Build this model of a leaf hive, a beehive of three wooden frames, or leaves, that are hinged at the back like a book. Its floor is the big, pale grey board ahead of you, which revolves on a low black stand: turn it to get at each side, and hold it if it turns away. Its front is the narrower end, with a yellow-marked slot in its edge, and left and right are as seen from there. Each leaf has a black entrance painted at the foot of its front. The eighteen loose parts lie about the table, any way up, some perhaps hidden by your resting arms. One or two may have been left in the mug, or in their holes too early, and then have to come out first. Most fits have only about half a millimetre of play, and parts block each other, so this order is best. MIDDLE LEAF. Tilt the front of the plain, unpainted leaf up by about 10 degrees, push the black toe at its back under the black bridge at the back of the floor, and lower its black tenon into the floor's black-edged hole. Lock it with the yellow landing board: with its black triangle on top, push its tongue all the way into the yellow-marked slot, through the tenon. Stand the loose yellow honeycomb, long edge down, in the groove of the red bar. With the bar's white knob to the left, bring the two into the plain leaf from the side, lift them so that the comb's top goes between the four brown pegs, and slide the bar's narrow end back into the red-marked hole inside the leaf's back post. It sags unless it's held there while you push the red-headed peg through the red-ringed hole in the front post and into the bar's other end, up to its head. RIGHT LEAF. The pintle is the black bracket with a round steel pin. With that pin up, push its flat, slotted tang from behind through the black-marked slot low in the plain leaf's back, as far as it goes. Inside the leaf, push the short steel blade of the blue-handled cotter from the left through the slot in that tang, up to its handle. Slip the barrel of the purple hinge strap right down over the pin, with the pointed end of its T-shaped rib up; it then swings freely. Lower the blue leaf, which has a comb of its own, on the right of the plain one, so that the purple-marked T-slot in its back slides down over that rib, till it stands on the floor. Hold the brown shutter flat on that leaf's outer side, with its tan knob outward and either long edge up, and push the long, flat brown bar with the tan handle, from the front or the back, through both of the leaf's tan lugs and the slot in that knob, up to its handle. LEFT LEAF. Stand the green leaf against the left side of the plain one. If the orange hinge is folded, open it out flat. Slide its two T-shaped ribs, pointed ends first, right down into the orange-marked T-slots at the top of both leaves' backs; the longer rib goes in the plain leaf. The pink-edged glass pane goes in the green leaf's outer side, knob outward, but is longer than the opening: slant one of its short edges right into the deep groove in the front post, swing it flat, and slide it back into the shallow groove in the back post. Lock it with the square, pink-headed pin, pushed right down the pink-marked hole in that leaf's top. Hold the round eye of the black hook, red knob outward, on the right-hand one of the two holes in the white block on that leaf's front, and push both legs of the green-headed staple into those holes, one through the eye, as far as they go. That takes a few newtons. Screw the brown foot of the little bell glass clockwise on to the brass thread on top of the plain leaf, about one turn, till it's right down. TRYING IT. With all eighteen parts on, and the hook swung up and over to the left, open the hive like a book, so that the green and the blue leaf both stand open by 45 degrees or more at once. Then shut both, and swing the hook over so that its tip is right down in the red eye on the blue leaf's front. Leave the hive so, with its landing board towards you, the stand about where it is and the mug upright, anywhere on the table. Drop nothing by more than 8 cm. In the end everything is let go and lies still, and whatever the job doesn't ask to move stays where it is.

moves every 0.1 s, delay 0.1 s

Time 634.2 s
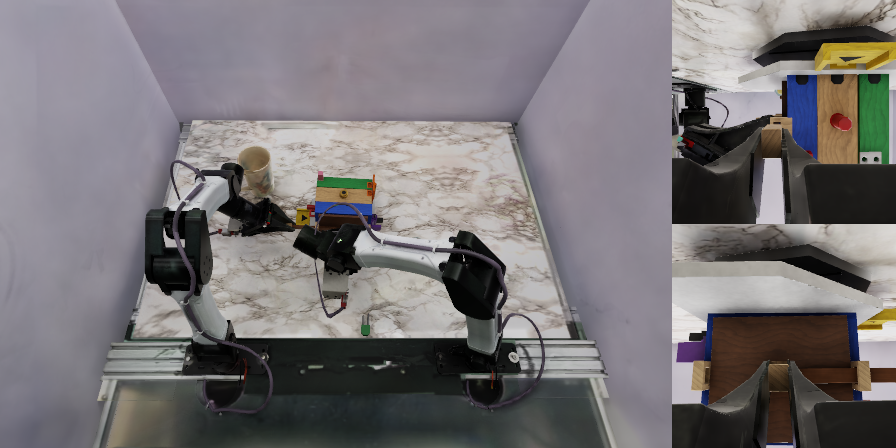C560 R506718363505586551400503506014 L473716369565576497505500600012

R496500500 L518498500499500495500
R496500500 L518498500499500494500
R496500500 L517498500499500494500
R496500500 L517498500499500494500
R496500500 L517498500499500495500
R496500500 L517498500499500495500
R496500499 L516498500499500494500
R496500498 L516498500499500494500
R496500499500500502514 L516498500499500494500
R496500499 L516498500499500494500
R497500500 L516498500499500494500
R499500499499501501492 L513499501499499495500
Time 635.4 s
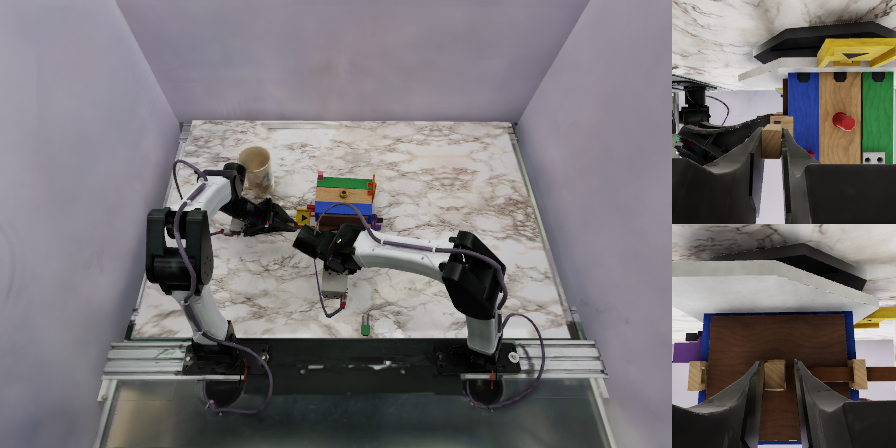C560 R505717363503586551400501505026 L475716369566575496506500600012

R501501498499501500490 L509500502499499496500
R502501498499501500492 L505500502
R501501499 L502500502
L501500502
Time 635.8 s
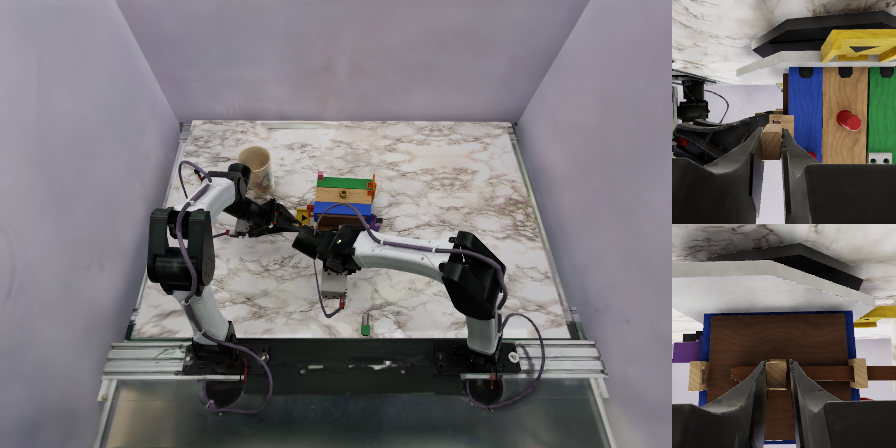C560 R505717363503586551400501505018 L477715369568573496506501600012

L501500502
hold
R500501497
R500501495
R500501494
